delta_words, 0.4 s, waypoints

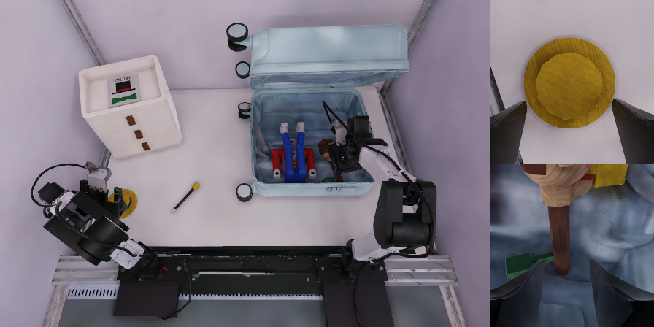R 296 887 511, -3 89 45, 97 -9 23, 46. L -489 918 414, 18 71 68, 97 0 -26, 85. Camera 971, -3 85 52, 100 4 0

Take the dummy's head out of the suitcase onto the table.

R left 5 down 24 away 6 tipright 1 open 1 L right 0 tipaway 0 close 1
